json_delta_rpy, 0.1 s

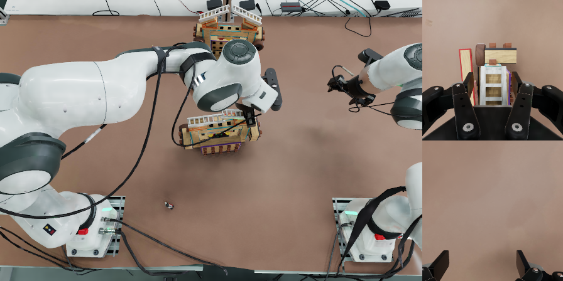R 419 -410 201, 25 5 -97, -49 -86 -17, 88. L 315 -62 254, 3 -19 -98, -99 -14 0, 55. Camera -49 58 1044, 33 1 -95, 1 -100 -1

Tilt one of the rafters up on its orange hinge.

{}
